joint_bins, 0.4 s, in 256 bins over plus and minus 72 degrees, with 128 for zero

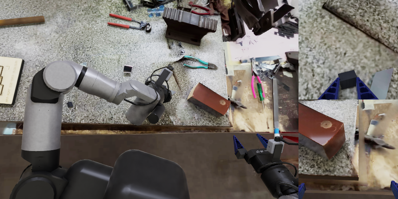R joints 38 -65 -57 -123 -107 57 -113, 341 -409 116, 75 33 -57, 37 -93 -4, 103. L joints 76 178 90 -110 51 62 -5, 463 -41 16, 63 -25 -74, -27 -96 9, 22. Camera 137 47 862, 28 -5 -96, 29 -95 14

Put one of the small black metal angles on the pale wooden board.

128 128 128 128 128 128 128 255 122 118 132 120 137 132 131 12
